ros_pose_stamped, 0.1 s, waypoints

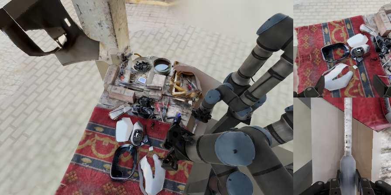R 250 -94 33, 0 1 -100, 100 0 0, 30. L 373 333 483, 49 1 -87, 2 -100 0, 88. Camera 361 503 1122, 24 -46 -85, -89 -45 0
right_pose: {position: {x: 0.2497, y: -0.0943, z: 0.0325}, orientation: {x: -0.707, y: -0.708, z: -0.004, w: 0.004}}
right_gripper: {position: 0.0297}
left_pose: {position: {x: 0.3729, y: 0.3327, z: 0.4827}, orientation: {x: -0.967, y: -0.007, z: -0.255, w: 0.003}}
left_gripper: {position: 0.0876}

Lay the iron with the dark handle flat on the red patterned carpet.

right_pose: {position: {x: 0.2498, y: -0.0942, z: 0.0324}, orientation: {x: -0.710, y: -0.704, z: -0.005, w: 0.006}}
right_gripper: {position: 0.0004}
